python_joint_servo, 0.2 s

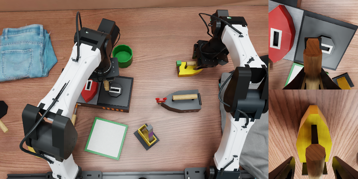R joints -4 131 110 -73 -16 84, 436 -230 69, -3 27 -96, -100 -4 2, 50. L joints -20 110 100 -80 0 -26, 339 123 159, 1 0 -100, 9 -100 0, 17. Camera 25 31 893, 34 -1 -94, -3 -100 0
right.servo_j([-0.064, 2.289, 1.922, -1.267, -0.282, 1.469])
right.gripper.move(0.050)
left.servo_j([-0.341, 1.917, 1.743, -1.401, -0.003, -0.448])
left.gripper.move(0.017)

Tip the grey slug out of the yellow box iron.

right.gripper.move(0.049)
left.servo_j([-0.399, 1.957, 1.743, -1.383, -0.007, -0.278])
left.gripper.move(0.000)
